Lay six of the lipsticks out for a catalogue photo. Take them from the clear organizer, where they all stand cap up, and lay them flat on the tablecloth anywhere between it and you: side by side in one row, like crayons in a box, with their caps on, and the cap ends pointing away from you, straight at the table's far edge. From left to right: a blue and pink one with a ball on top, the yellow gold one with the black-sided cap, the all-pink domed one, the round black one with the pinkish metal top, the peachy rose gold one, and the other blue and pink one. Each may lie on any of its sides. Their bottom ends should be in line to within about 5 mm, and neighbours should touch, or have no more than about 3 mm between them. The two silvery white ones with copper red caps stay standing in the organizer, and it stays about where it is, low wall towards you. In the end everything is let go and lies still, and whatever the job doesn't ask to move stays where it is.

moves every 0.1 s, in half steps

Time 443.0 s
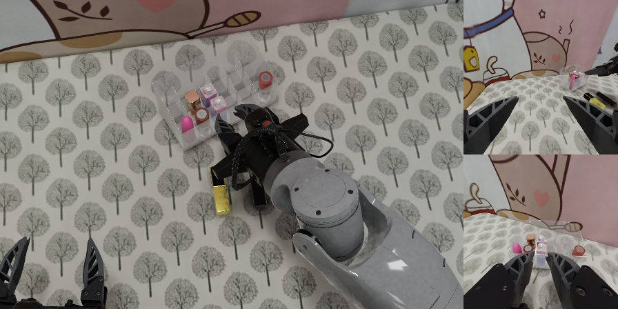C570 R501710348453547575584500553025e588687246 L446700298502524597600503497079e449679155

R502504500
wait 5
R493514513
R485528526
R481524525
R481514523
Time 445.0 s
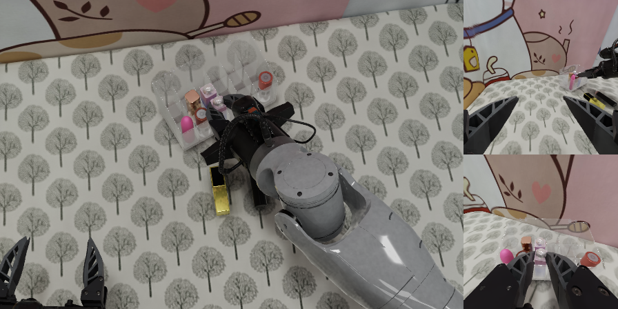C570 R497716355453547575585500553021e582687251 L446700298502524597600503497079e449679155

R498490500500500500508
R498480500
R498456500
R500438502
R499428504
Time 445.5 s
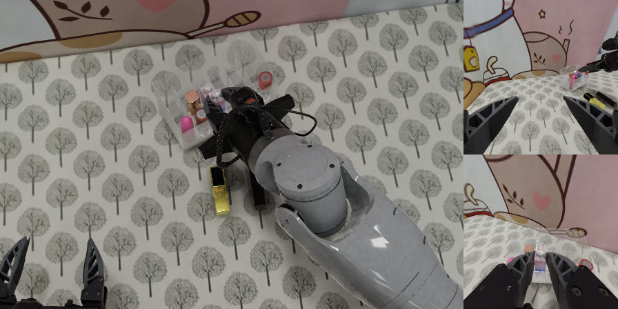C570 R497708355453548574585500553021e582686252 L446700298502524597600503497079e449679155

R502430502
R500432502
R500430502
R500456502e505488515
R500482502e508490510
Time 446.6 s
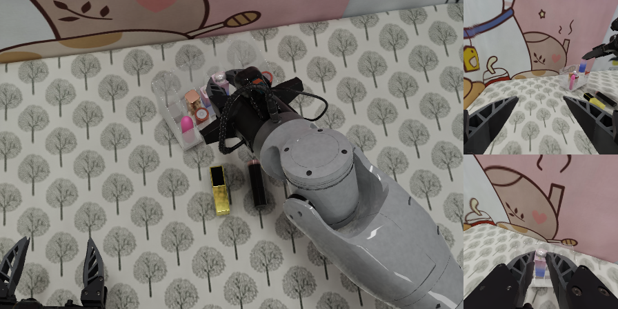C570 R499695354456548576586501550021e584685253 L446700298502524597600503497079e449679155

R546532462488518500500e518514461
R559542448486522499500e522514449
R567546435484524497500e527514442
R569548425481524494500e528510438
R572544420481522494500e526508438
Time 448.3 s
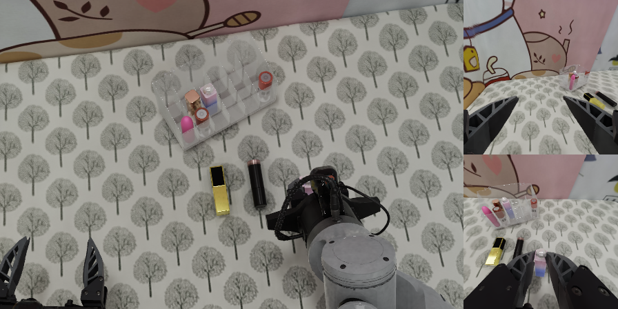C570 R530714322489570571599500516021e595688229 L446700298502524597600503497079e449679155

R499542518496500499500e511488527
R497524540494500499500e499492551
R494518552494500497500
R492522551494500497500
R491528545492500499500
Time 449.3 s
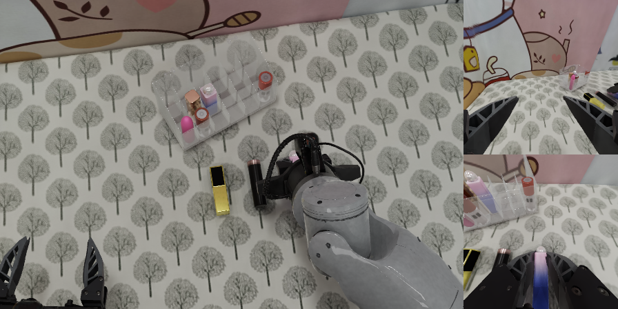C570 R528730337490576564599500516020e592685244 L446700298502524597600503497079e449679155

R500510502500500500514
R500504500500500500505
hold
hold
hold
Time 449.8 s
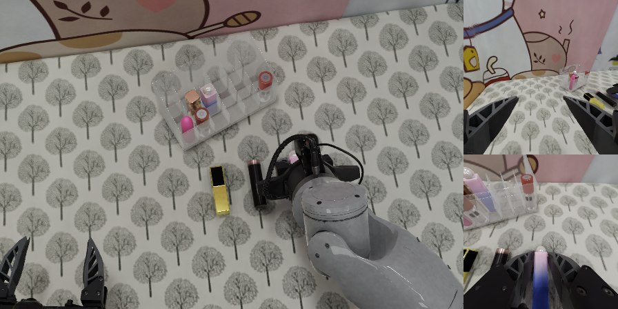C570 R528731337490576564599500516026e593685244 L446700298502524597600503497079e449679155

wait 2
R500486500
R500472500
R500450502e510484520
R498434502e513480527
R501452506
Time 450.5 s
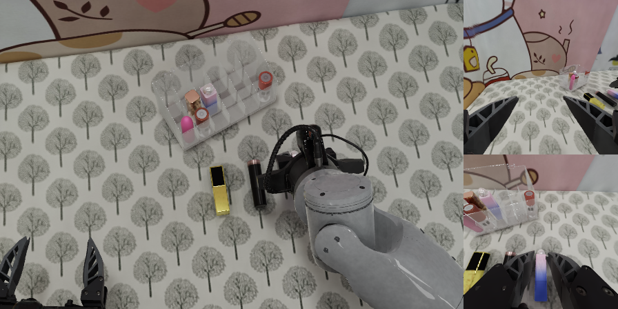C570 R528722337490577563599500516026e594683247 L446700298502524597600503497079e449679155

R499482504
hold
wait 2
R493498503502500502500e498502502
R471494511507494505500e492504500
R444488518517486509500e485508503
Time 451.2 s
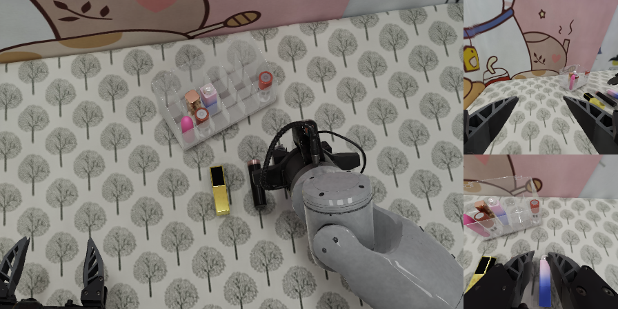C570 R524720339486573567598501520026e593683248 L446700298502524597600503497079e449679155

R421484520522480510500e481510503
R404478514526474511500e477512504
R393474508528470511500e475514503
R393474498527468509500e475512503
R400476489523468506500e477510504
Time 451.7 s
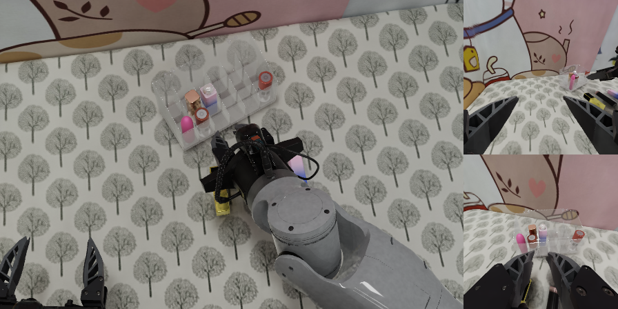C570 R499712342461553576589502545026e588686248 L446700298502524597600503497079e449679155

R421480485518474503500e481508503
R451490489510484502500e487506502
R479498494504494503500e496502501
R496500499
hold
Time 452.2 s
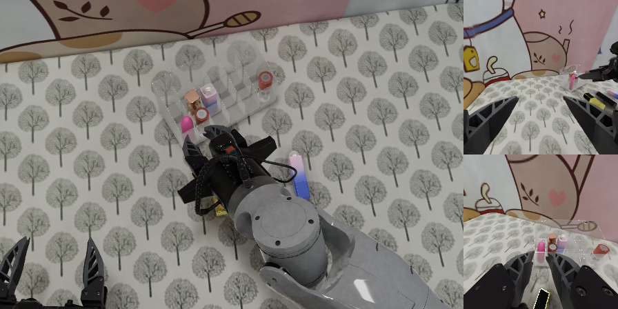C570 R490710340453547575585500553026e585687249 L446700298502524597600503497079e449679155

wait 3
R490510512
R481518525
R478516528
R480510529
R486504522
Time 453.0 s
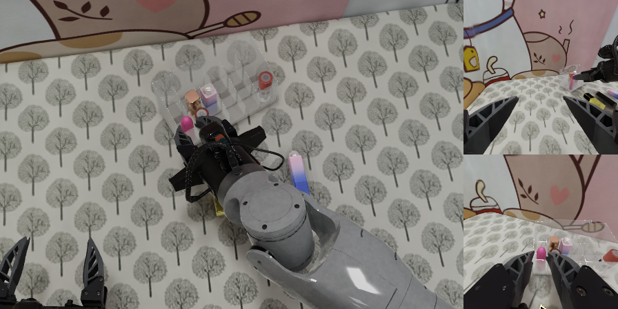C570 R486714345453547575585501553026e581687252 L446700298502524597600503497079e449679155

R489502516
R492500511
R495500505
R498500502500500500495
R498500500500498500495
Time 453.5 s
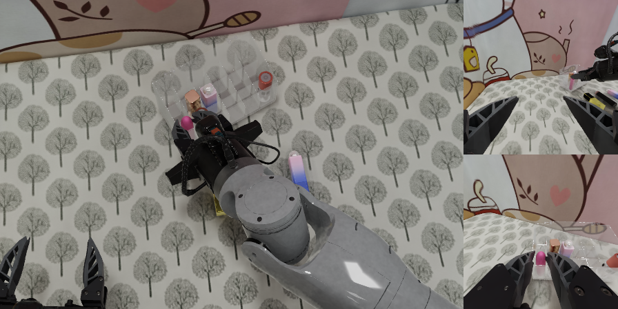C570 R485714347453547575585501553022e580687253 L446700298502524597600503497079e449679155

R498500500500498500495
R500500502500500498495
R500500500500500498495
R500500500500500500495
R500500500500500500495
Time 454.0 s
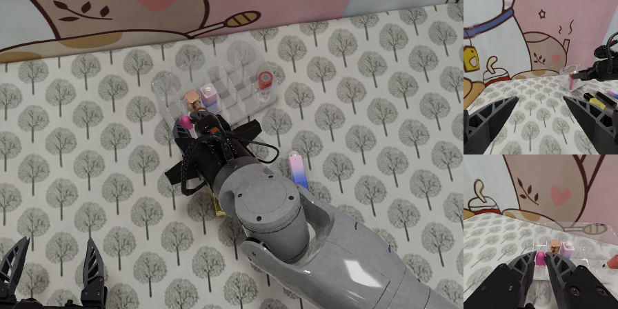C570 R485714347453547575585500553019e580687254 L446700298502524597600503497079e449679155

R498500500500500500495
R498490500500500500508
R498480500
R498452502
R500430502
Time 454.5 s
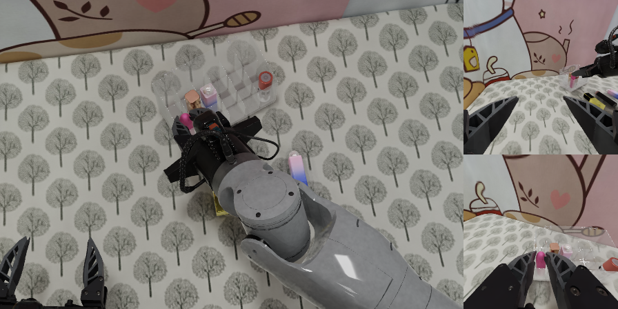C570 R485709347453548574584500553019e579686255 L446700298502524597600503497079e449679155

R497418504
R498418502
R498418502
R497418504
R497448504e500486520
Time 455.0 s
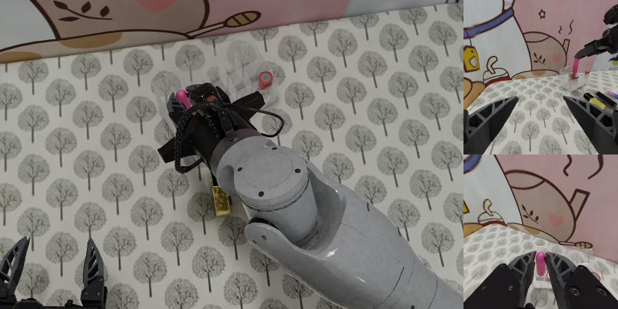C570 R485690347453548574585500553019e577685258 L446700298502524597600503497079e449679155

R498478502e508488514
hold
hold
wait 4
R513516486496502499500e510504490
R546552448485506493500e535510464
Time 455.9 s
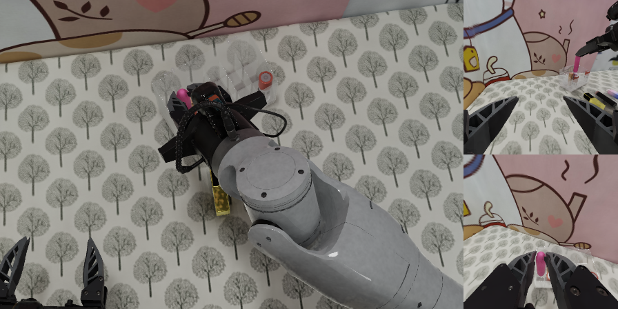C570 R487691345454549574585501552019e580684257 L446700298502524597600503497079e449679155

R580590399472508487500e561512434
R595602365467506482500e574508418
R587588364469504480500e570500422
R557556403481500484500e546496448
R524522458491498492500e519498477
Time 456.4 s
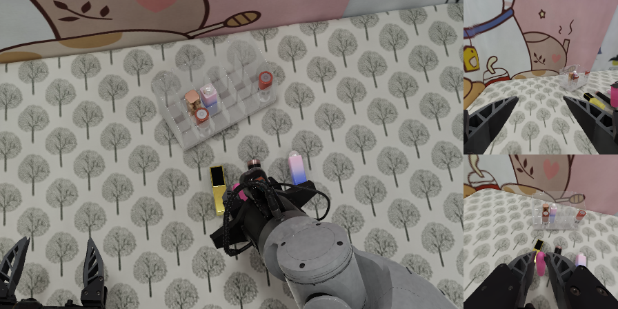C570 R505710318465570562587500549019e594685243 L446700298502524597600503497079e449679155

R508506489
hold
hold
hold
R500522500
R500544500
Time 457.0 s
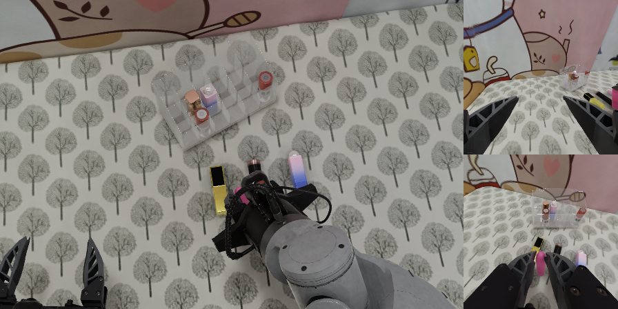C570 R506712318465570562587500549019e594685243 L446700298502524597600503497079e449679155

R494544519496508499500e496494524
R486526540494514497500e469500545
R488516542497516495500
R492514533498518500500
R493514527496520501500
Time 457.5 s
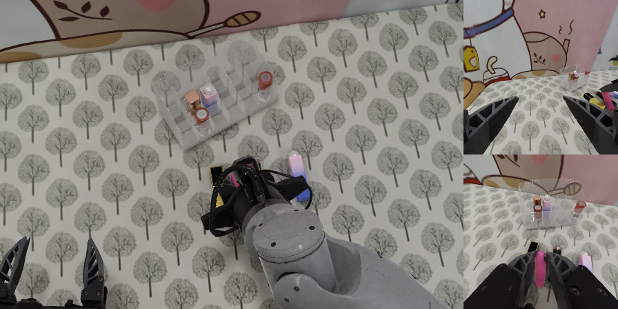C570 R504718326475573564593500536019e588686248 L446700298502524597600503497079e449679155

R495514528496520499500e467504526
R497516526496520499500e472498527
R501518525498518498500
R500520520496518499500
R503522519496520499500
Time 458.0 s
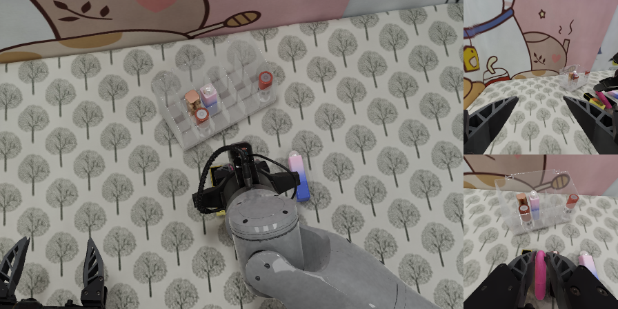C570 R505723332488575565598500519019e580688252 L446700298502524597600503497079e449679155

R500534520496512501500
R496546520494502499500
R500542512
R499530504
R498514500500500500514
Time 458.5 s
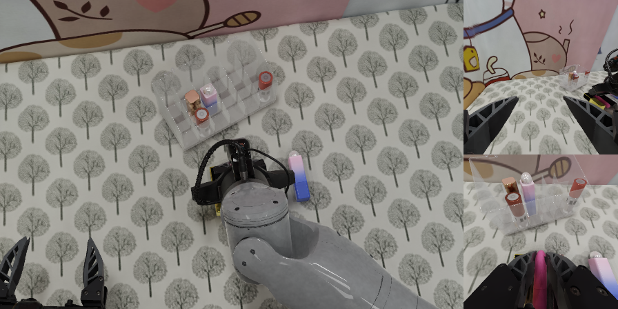C570 R504731335490577563599500516022e577688253 L446700298502524597600503497079e449679155

R500506498500500500505
hold
hold
hold
hold
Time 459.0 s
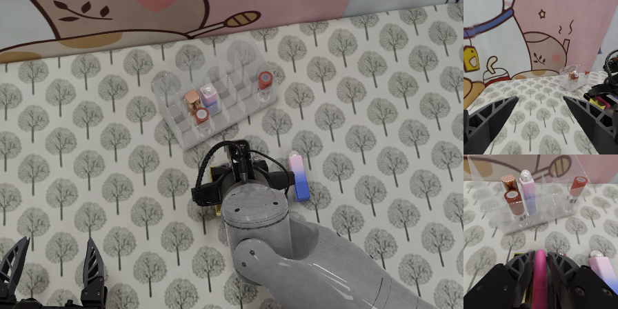C570 R504731335490577563599500516024e577688253 L446700298502524597600503497079e449679155

hold
R500486500
R500472500
R498450502
R497434504
R495454505
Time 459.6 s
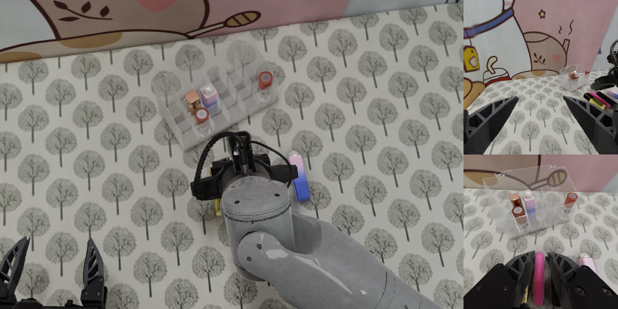C570 R505722335490577563599499516024e576688254 L446700298502524597600503497079e449679155

R497482504
hold
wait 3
R497496504e500498502
R493492517506494503500e505494507
R486484532511488506500e514488513
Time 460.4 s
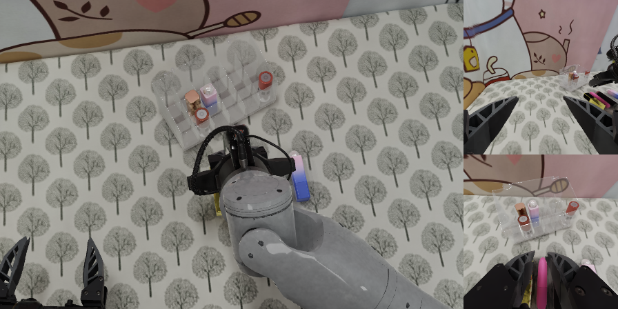C570 R503720337486575565598502519024e577687255 L446700298502524597600503497079e449679155

R488482542513484505500e521480520
R484474550513480505500e524474525
R486472552515476505500e527470528
R491470549516474503500e530468526
R496474542512474500500e530468524
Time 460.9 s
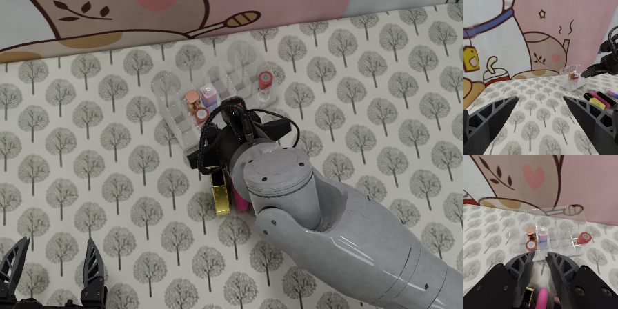C570 R498713348467565568591503541024e583681260 L446700298502524597600503497079e449679155

R499474536510476500500e527470521
R503478529508480500500e523474517
R504486521507486497500e518480512
R506492513505492497500e511486508
R503496505e506494503
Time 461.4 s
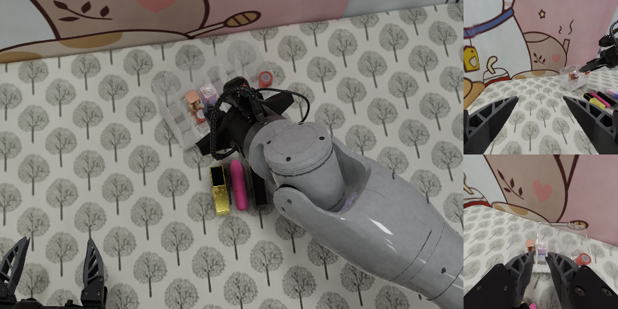C570 R498709353458562567585500553024e587676264 L446700298502524597600503497079e449679155

hold
hold
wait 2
R493516515
R487532526
R483528525
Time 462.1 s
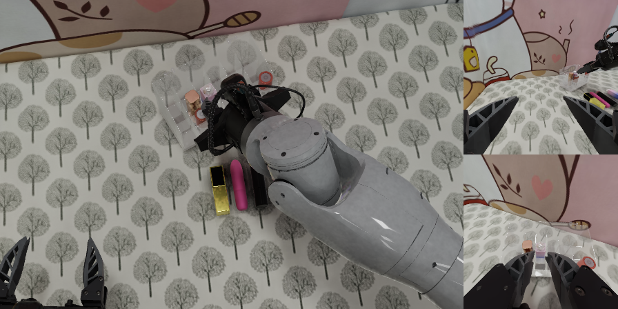C570 R496713356458562567585499553024e585676265 L446700298502524597600503497079e449679155

R484518521
R486510520
R489510516
R492506511
R495504507
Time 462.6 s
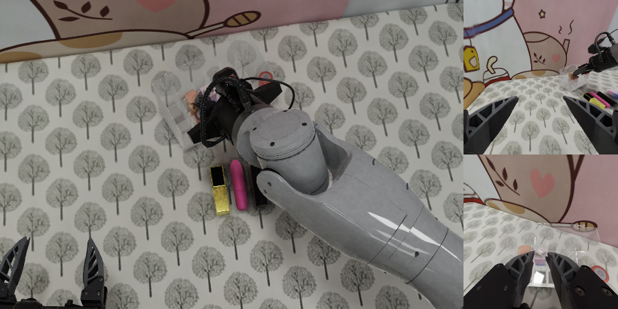C570 R494716360458562567585499553024e582675268 L446700298502524597600503497079e449679155

R495500505500500502495
R498500502500500502495
R498498500500500500495
R498500500500500500495
R498500500500500500495
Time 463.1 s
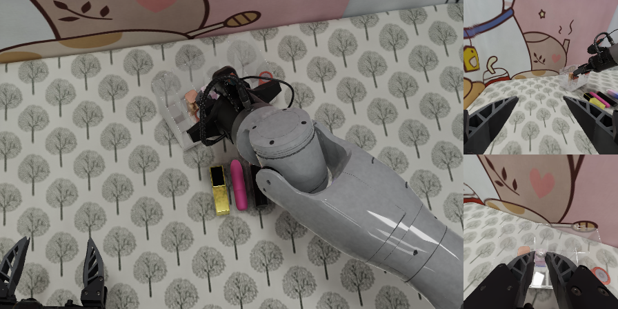C570 R494716360458562567585500553020e581675268 L446700298502524597600503497079e449679155

R498498500500500502495
R497490504500500502508
R499480506
R499452504
R500428502
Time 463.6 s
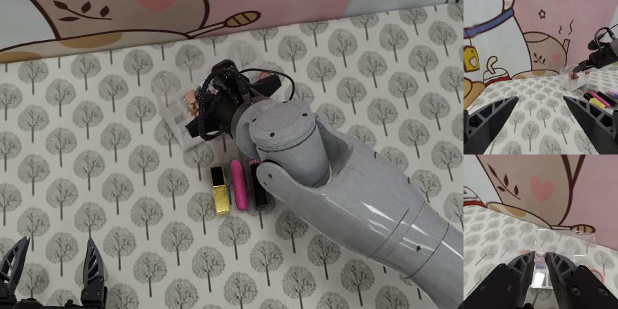C570 R493710360458562566585501553020e581674269 L446700298502524597600503497079e449679155

R499416504e510470522
R501418504e512466525
R502440502
R502462498
R519460475
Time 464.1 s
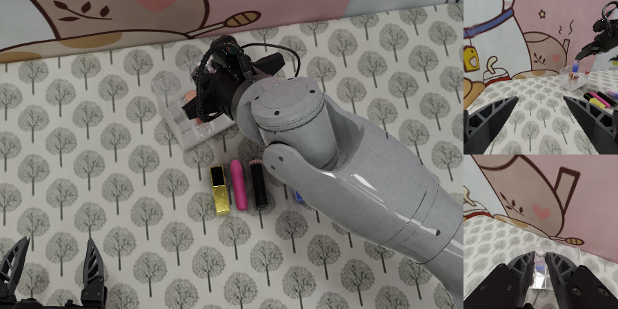C570 R494695360458562566585501553020e584669272 L446700298502524597600503497079e449679155

R531444455e551476491
R520462469e539476497
R507486493
hold
hold
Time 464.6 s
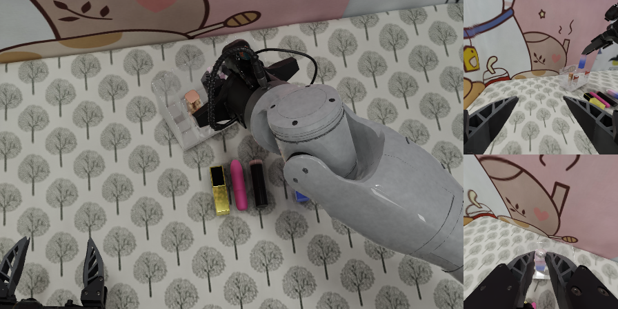C570 R497690355458562566585500553020e589667271 L446700298502524597600503497079e449679155

hold
R499504496e500502498
R494516480496502497500e497508495
R485534459493502497500e491516492
R476546434489502496500e488524490
R475556418483504495500e485528485
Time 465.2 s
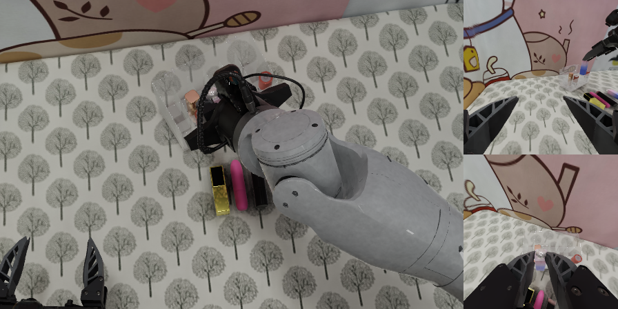C570 R495697346462567564586501550020e587670269 L446700298502524597600503497079e449679155

R473558407481502492500e481532482
R476558402481502490500e479534480
R481554397481500490500e482532478
R486546402483500491500e484530479
R492536415487500492500e485526481
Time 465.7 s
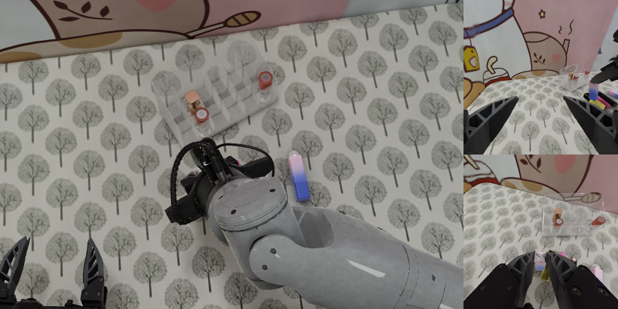C570 R492709322471579554588500548020e583677265 L446700298502524597600503497079e449679155

R493526431489498494500e489520484
R496516457493498497500e492512490
R497506483e496504497
R497502495
hold
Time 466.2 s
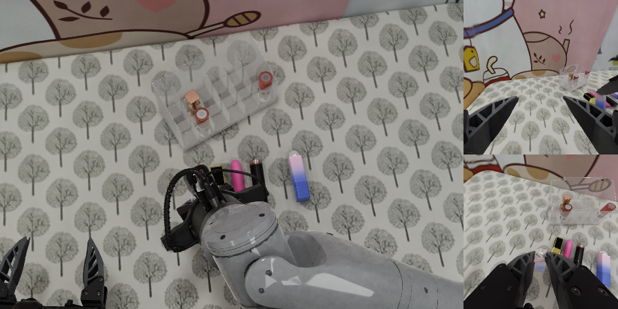C570 R491712315472582550587500548020e582679263 L446700298502524597600503497079e449679155

hold
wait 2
R500522498
R501544496
R495540513500506500500e500490512
R489524537502514500500e483486525
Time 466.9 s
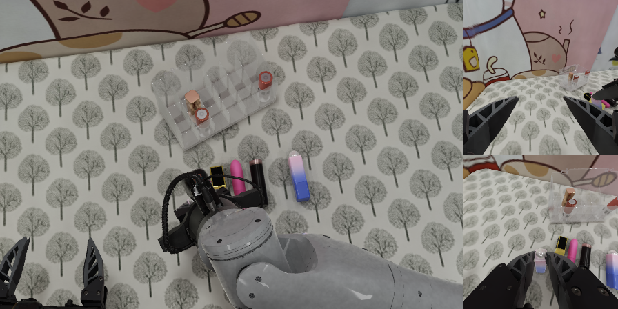C570 R489717317473581552589501545020e581679263 L446700298502524597600503497079e449679155

R494514542504516499500
R498516532502518498500
R499516526502520500500
R497516526502520500500
R500518520502520500500
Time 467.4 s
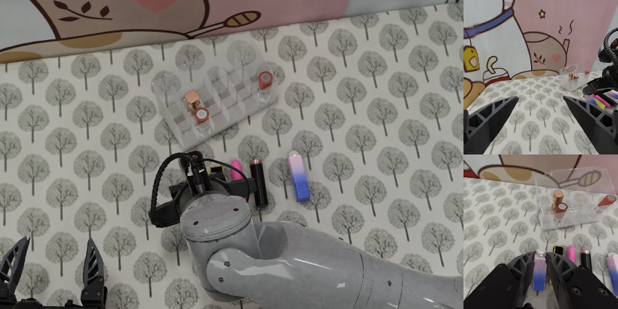C570 R489721325482579558596500529020e574680265 L446700298502524597600503497079e449679155

R503520519504520501500
R505522517502518500500
R505522515502518498500
R503532517504512499500
R497546514504502501500
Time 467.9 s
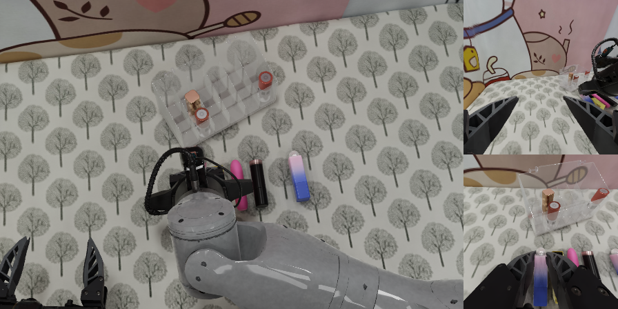C570 R489726330489577563599500516020e570682265 L446700298502524597600503497079e449679155

R503540507
R504524499
R502510500500500500514
R502506500500500500507
R502504500
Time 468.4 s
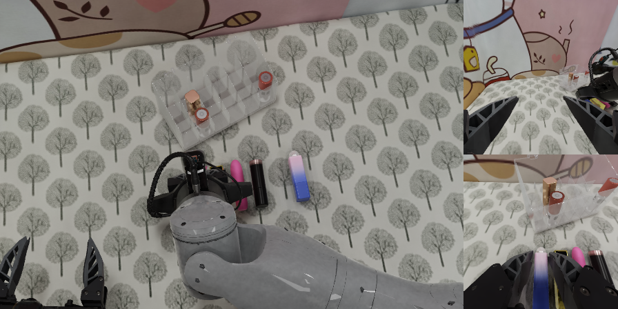C570 R489730331489577563599501516029e570683264 L446700298502524597600503497079e449679155

R502502500
R502502500
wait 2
R502486500
R500472500
R498448500
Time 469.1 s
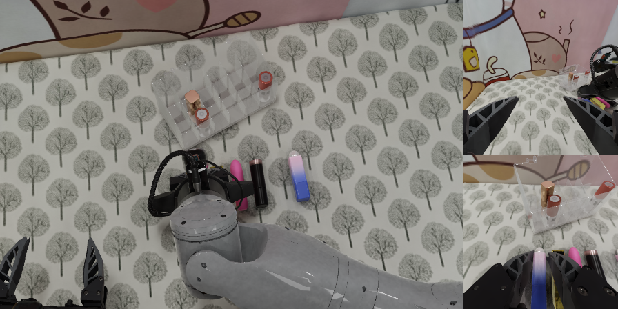C570 R490727330490577563599500516027e570683264 L446700298502524597600503497079e449679155

R498434502
R495454503
R495480503
R498496500
R498496500
R498496500
R498496500
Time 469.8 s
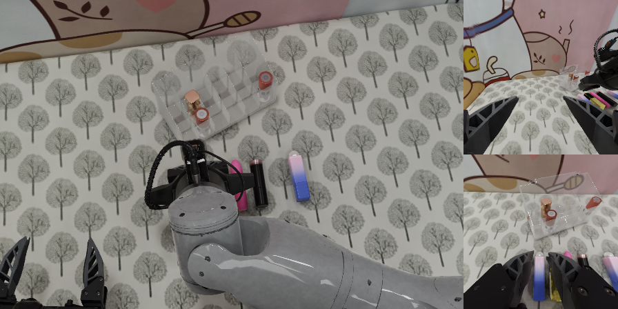C570 R490721331490577564599500516027e570682266 L446700298502524597600503497079e449679155

hold
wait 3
R497498504e500500500
R495490517506496503500e504500499
R493482535511490506500e513498498
R497476546513484508500e523498496
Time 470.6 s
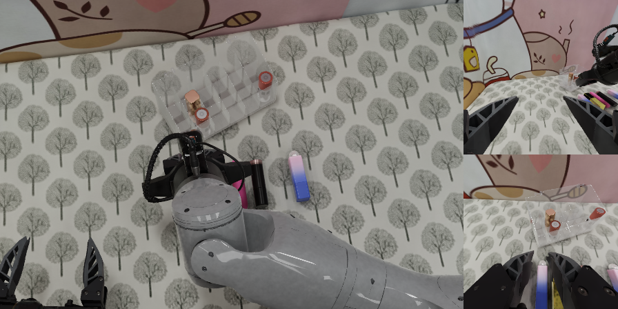C570 R487717335482572567597503522027e571681266 L446700298502524597600503497079e449679155

R501472551515480509500e527496495
R506470552515480507500e529496495
R509470549513478505500e527494495
R514474543512478502500e527494495
R522480535511480498500e528494493
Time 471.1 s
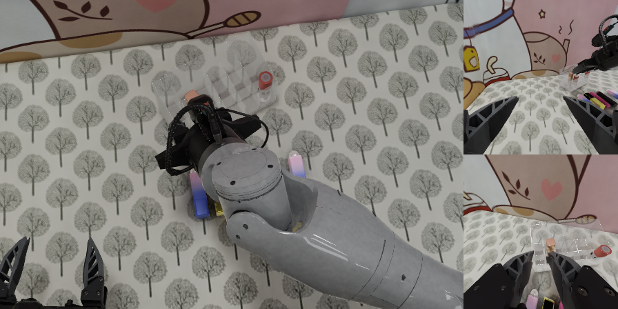C570 R487708347464562569590504543027e578680265 L446700298502524597600503497079e449679155

R526486525507480497500e526494493
R525492519503484496500e523494494
R524496515503490496500e517496497
R515500507503494496500e511498498
R509502504e504500499
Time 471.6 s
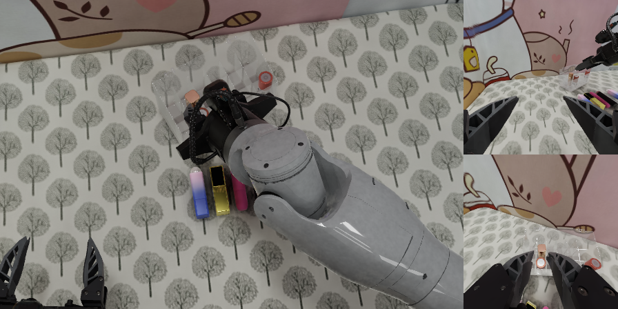C570 R491706350458561567585500553027e582679264 L446700298502524597600503497079e449679155

R504502501
hold
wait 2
R497516506
R492528513
R489536514
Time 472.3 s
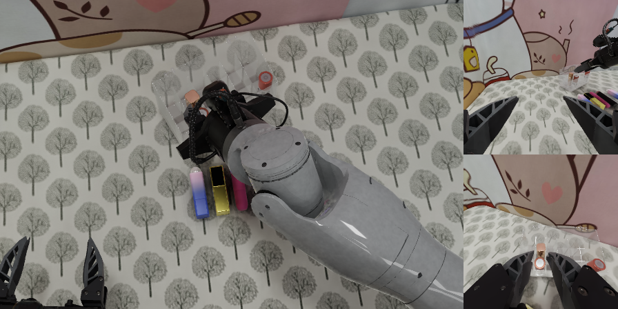C570 R491710352458561567584499553027e581679264 L446700298502524597600503497079e449679155

R489532514
R489526516e493488517
R488518520e490486521
R490512521
R491510517
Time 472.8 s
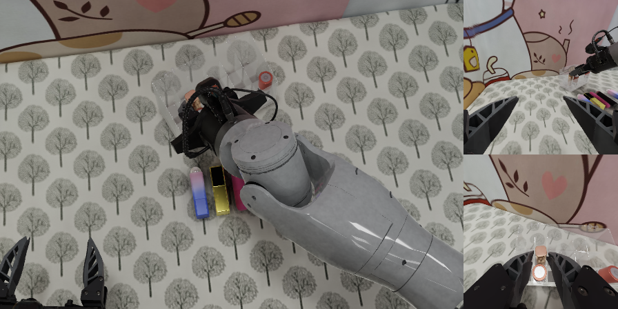C570 R488715356458561567585499553027e579677267 L446700298502524597600503497079e449679155

R492506511
R495504507
R495500503500500502495
R498500502500500502495
R500500502500500500495
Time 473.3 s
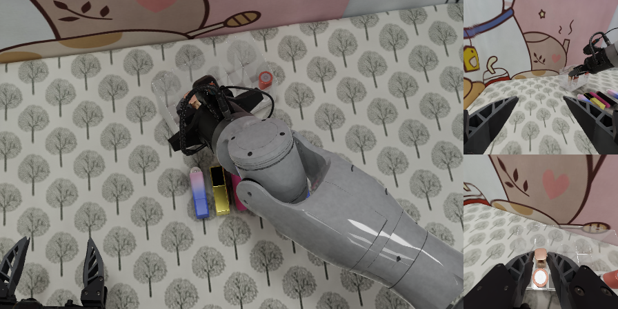C570 R487716357458561567584500554023e577677268 L446700298502524597600503497079e449679155

R500500502500500500495
R500498502500500500495
R498500500500500500495
R500490500500500500508
R500480500
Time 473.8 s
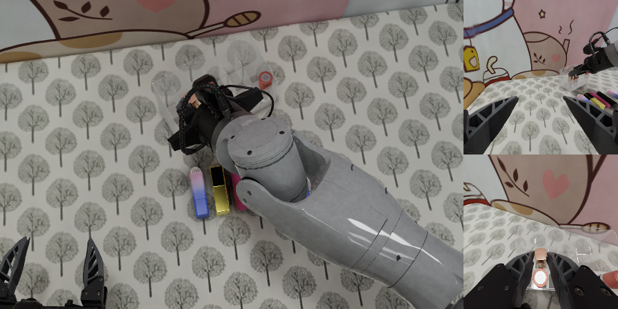C570 R487715357458562566584500554023e577677268 L446700298502524597600503497079e449679155

R500450502
R502430502
R499416504e508474522
R499418504e509468526
R502438502
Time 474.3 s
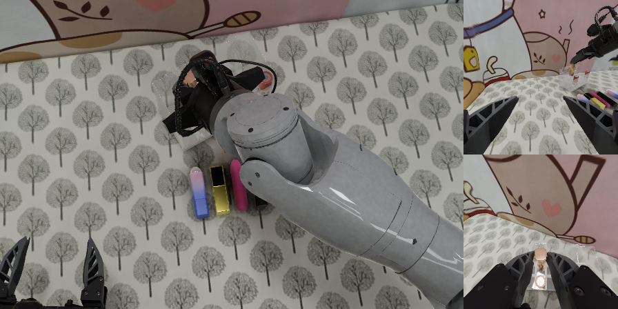C570 R487699357458562566585500553023e579673272 L446700298502524597600503497079e449679155

R505462497
R510474488
R514474482e528478505
R508484487e523478506
R506492499
